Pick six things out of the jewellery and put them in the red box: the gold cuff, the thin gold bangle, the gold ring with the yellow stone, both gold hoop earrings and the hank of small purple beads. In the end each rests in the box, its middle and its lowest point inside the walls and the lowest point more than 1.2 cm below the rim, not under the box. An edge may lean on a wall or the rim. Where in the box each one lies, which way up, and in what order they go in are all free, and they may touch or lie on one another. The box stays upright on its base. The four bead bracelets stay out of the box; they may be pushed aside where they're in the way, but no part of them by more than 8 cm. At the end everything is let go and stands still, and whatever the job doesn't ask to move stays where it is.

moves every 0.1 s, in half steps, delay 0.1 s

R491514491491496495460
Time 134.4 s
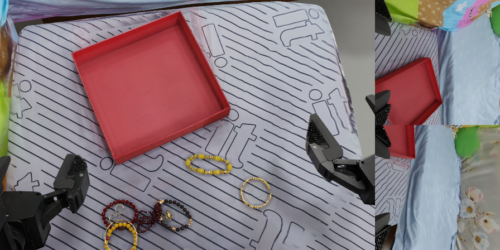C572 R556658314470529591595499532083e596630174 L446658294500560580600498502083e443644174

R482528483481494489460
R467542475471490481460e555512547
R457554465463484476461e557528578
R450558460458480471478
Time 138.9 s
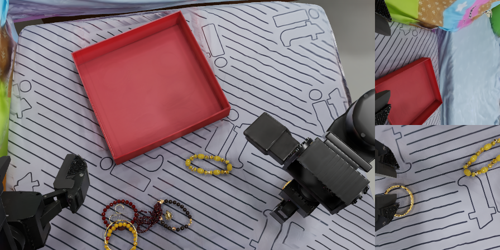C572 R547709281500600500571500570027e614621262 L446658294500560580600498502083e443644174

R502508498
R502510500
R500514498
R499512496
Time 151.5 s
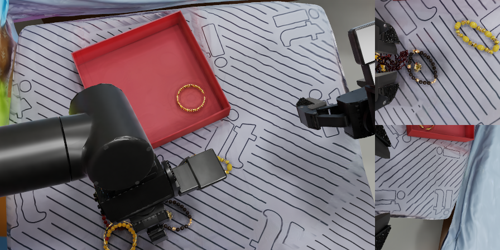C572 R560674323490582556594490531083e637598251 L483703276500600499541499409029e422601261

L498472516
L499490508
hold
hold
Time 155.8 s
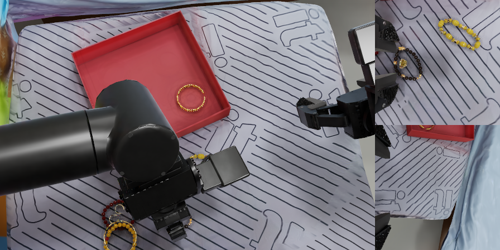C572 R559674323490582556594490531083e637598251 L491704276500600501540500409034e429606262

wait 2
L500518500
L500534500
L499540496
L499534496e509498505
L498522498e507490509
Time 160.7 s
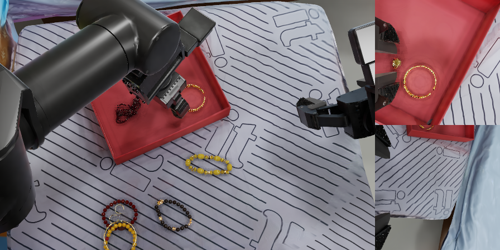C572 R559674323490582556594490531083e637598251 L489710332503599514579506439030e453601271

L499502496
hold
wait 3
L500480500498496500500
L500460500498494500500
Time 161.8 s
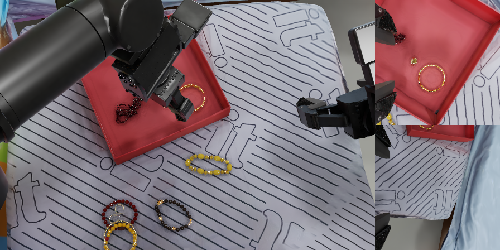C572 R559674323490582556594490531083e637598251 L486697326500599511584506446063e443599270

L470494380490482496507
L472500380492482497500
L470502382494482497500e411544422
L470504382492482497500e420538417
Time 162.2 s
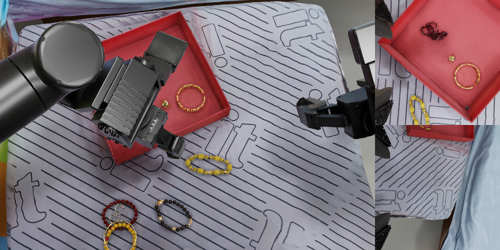C572 R559674323490582556594490531083e637598251 L479694304499600508591504458076e422606258

L472516382492480497500
L469524386494480499500
L472540394492482499500
L476550409492484499500
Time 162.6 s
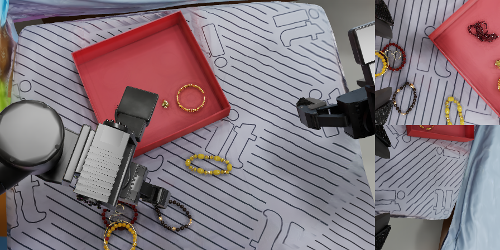C572 R559674323490582556594490531083e637598251 L473698282499600504596502471076e408612242

L481548428494488499500
L487542441496490499500
L492528462498492498500
L496518475
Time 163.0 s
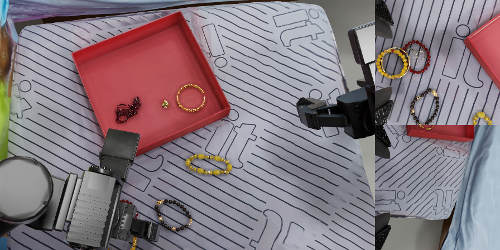C572 R559674323490582556594490531083e637598251 L469707268500600500598500480076e403614232

L500508490
L503502496
hold
hold
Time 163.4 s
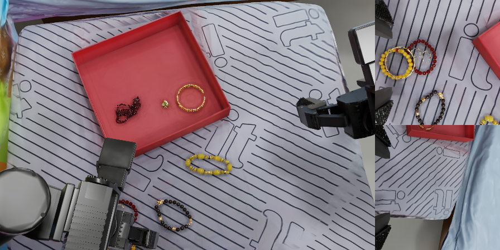C572 R559674323490582556594490531083e637598251 L468708267500600500598500480076e403615230

L500518498
L498534498
L496538497
L500534498
L500522498
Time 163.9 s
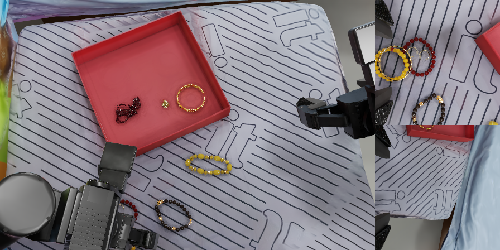C572 R559674323490582556594490531083e637598251 L468714266500600501598500480076e404616230

L500512498
L500506502498498500494
L500502500498498500494
L500500500500500500488
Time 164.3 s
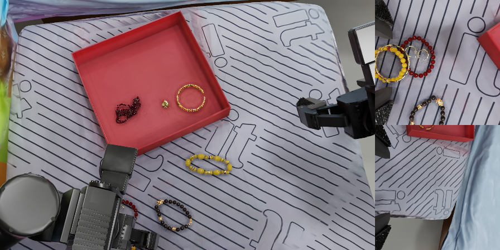C572 R559674323490582556594490531083e637598251 L468716266501600500598499481072e405617230

L500500502500500500488
L500500500500500500488
L500500500500500500488
L500500500500500500488
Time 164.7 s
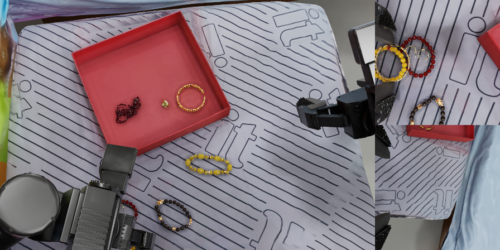C572 R559674323490582556594490531083e637598251 L468716266500600500598499481061e405617230

L500500500500500500488
L500500500500500500494
L500500500500500500494
L500488500500500500494
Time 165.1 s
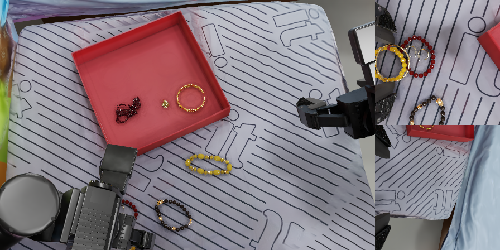C572 R559674323490582556594490531083e637598251 L468716266501600500598499481060e404617230

L500476500500500500504
L501452508
L500434512
L501436518
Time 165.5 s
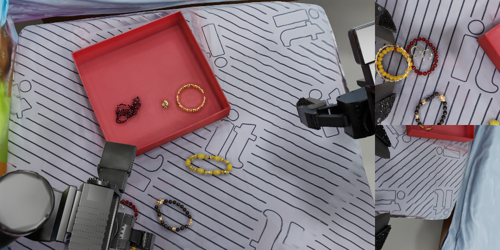C572 R559674323490582556594490531083e637598251 L468708266501600499598499481060e403615230

L501448522
L500470516
L499488508
hold
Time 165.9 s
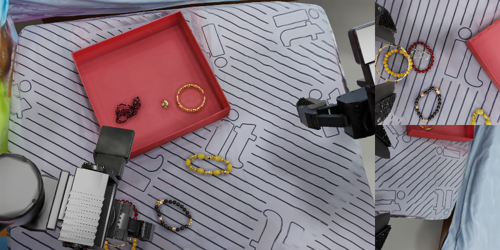C572 R559674323490582556594490531083e637598251 L469701269501600500598499481060e402612231

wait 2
L503494523502500500500
L505490543504498501500
L510480578508496499500
L513476597508494499500
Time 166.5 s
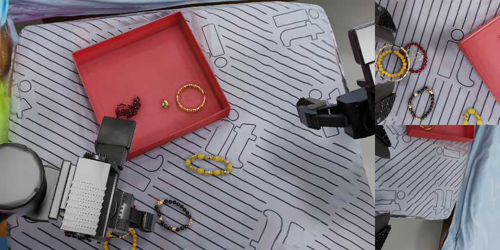C572 R559674323490582556594490531083e637598251 L470699276501600502598500482060e405612236

L517474616510492498500
L517476624510492498500
L519482628510492498500
L521486629512492498500
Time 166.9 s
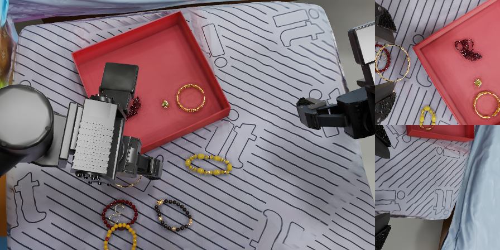C572 R559674323490582556594490531083e637598251 L473696297502600508599499487060e411611246

L519492628512494498500
L519496628510494498500
L517508626510492500500
L518520622510492500500
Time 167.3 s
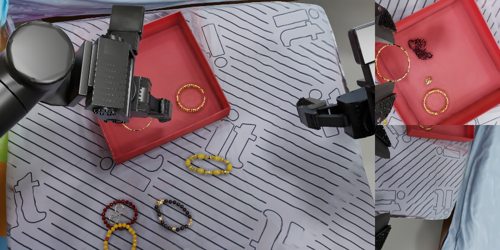C572 R559674323490582556594490531083e637598251 L477695323503599516600498491060e424609258

L512548595508494499500
L507566574508494499500e587508528
L501568547506494501500e573516515
L506562527504494499500
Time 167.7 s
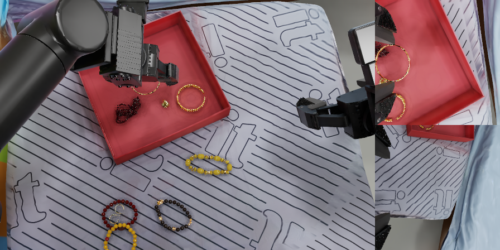C572 R559674323490582556594490531083e637598251 L480706343504597523600497496060e443608267

L503544517
L501530508
L501514504502498500514
L497502504502498500513
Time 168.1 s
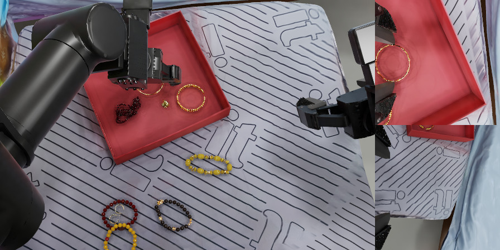C572 R559674323490582556594490531083e637598251 L480713346503597525600497497062e451609268

L498504498500500500510
L500504498500500500505
L502502498
L502502498
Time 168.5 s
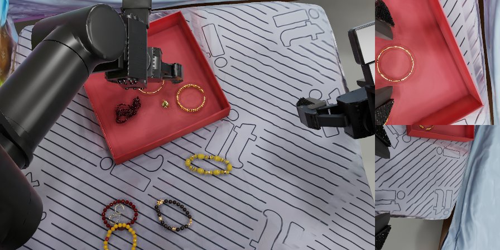C572 R559674323490582556594490531083e637598251 L480713346503597525600497498073e448609267

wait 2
L498482490498498500500
L495460479496498501500
L492434460492496499494
L494418444490494498494
L487430415490494498488
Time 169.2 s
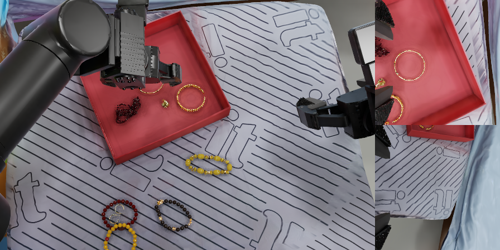C572 R559674323490582556594490531083e637598251 L478701338501598519600499502070e437611263

L485448390490494496488
L479480373488492498488
L479496371488492498488
L480510367488494498488
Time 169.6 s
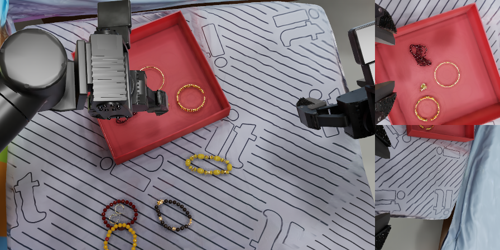C572 R559674323490582556594490531083e637598251 L474694317501599513600498507057e421615251

L476514369488494500488
L478526377488494500488
L483536390488494500488
L485538415490494500488
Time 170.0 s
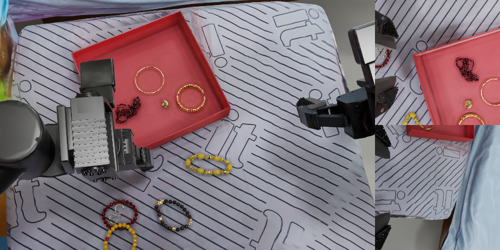C572 R559674323490582556594490531083e637598251 L469699290500600504599499513040e409619235

L488534431492496501489
L493524454496498499492e482490483
L496516471e485486494
L495504491
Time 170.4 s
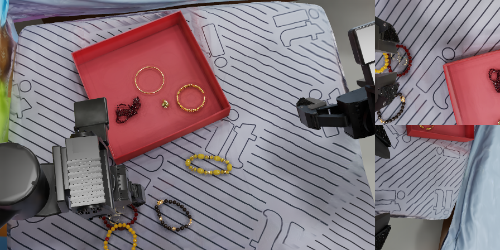C572 R559674323490582556594490531083e637598251 L467704279500600500599500515030e405619229

hold
hold
hold
hold
hold
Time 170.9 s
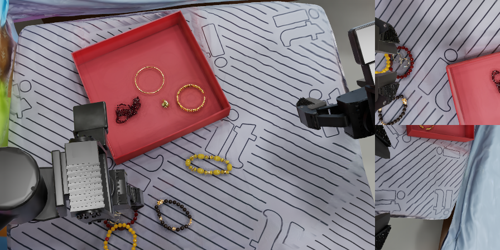C572 R559674323490582556594490531083e637598251 L467704279500600500599500515029e405618229

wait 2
L498524498498508500500
L499546496498518500500
L497546495500514502500
L498534498
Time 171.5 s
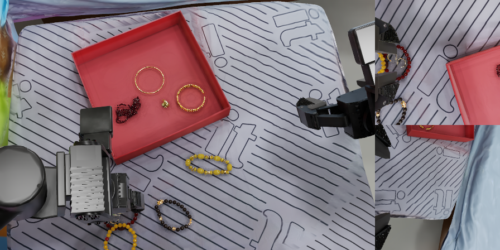C572 R559674323490582556594490531083e637598251 L467710279500600501600500507029e406619230

L500522498
L501518494
L501510496
L501506494
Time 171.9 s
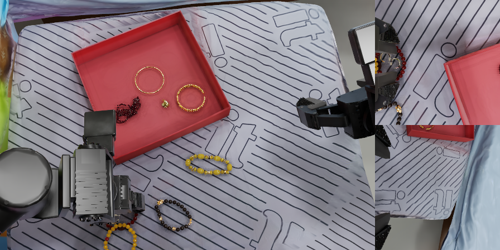C572 R559674323490582556594490531083e637598251 L467713279500600501600500507029e407620231

L502504498
L502504500
L500504500498500500494
L500502500498500500494e499492508
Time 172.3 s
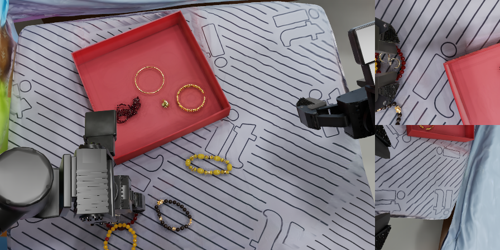C572 R559674323490582556594490531083e637598251 L467714279500600500600500507028e407620231

L500500500500500500488e499492508
L498500500500500500488
L500500498500500500488
L500502498500500500490
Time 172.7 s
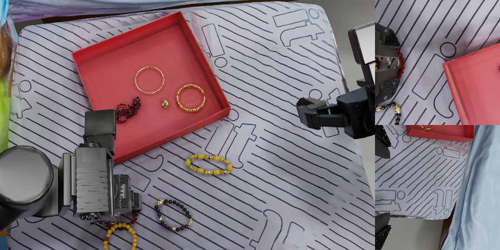C572 R559674323490582556594490531083e637598251 L467714280500600500600500507018e407619232

L500502498500500500494
L500502498500500500494
L500488498500500500494
L500476498500500500504
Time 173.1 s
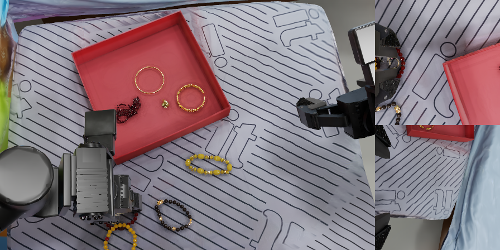C572 R559674323490582556594490531083e637598251 L467714279500600500600500507018e407619232

L499454504
L500434512
L503436521
L503446523
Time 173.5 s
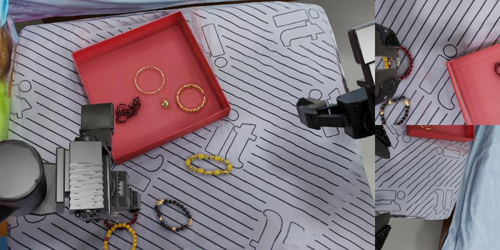C572 R559674323490582556594490531083e637598251 L467703280500600500600500507018e405616232

L502470514
L499488508e498488510
Le499490508
hold
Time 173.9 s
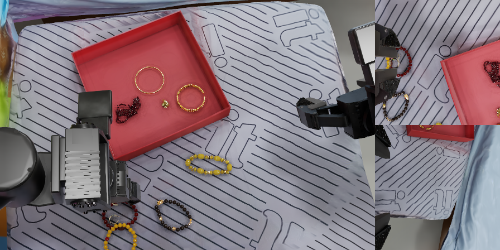C572 R559674323490582556594490531083e637598251 L467699282500600500600500507018e404614234

hold
hold
L507490517500496500500
L511482532500492500500
L519472562500488500500
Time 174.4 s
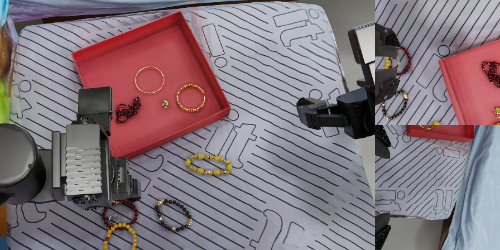C572 R559674323490582556594490531083e637598251 L468698283500600500600500508018e405614236

L522468580500484500500
L529472598502482500500e542480571
L531480604502480502500e551474577
L529504604502482502500
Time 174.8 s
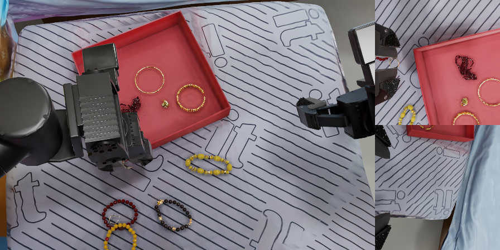C572 R559674323490582556594490531083e637598251 L474693300501600499598499520018e413613246

L529528600500480500500
L519560564500482502500
L509578532500484502500
L501580506498486502500
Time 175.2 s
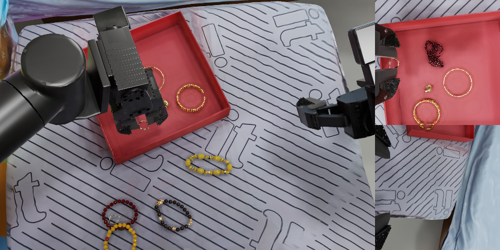C572 R559674323490582556594490531083e637598251 L479700317501600501594499533018e425613256

L499568496498488502500
L499544496500492500500
L499530494
L498516498500498502514
